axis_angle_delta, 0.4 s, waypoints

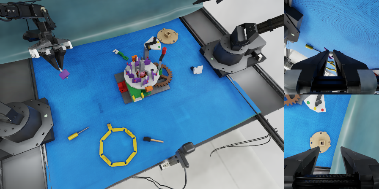R 137 -271 298, 34 48 -81, 81 29 51, 39. L 171 286 101, -58 10 -81, 45 -79 -42, 7. Camera -331 135 646, 42 -20 -89, -39 -92 2

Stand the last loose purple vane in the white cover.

right position: 0.0 0.0 0.0; rotation: 0.15 -0.88 0.46 0.1; gripper: 4.0
left position: 3.1 -8.8 6.1; rotation: 0.23 -0.67 -0.70 29.2; gripper: 0.0
